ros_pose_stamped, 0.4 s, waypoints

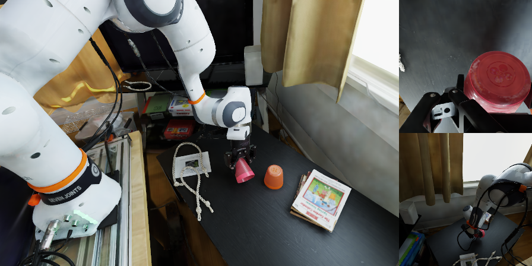R 468 93 71, -17 -36 -92, 96 14 -24, 67. Camera 289 -358 771, 8 73 -68, 95 -27 -18
pose: {position: {x: 0.4679, y: 0.0926, z: 0.0715}, orientation: {x: 0.625, y: 0.754, z: -0.196, w: 0.047}}
gripper: {position: 0.0668}

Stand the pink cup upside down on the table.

pose: {position: {x: 0.4605, y: 0.1753, z: 0.1014}, orientation: {x: 0.596, y: 0.781, z: -0.055, w: -0.179}}
gripper: {position: 0.0272}
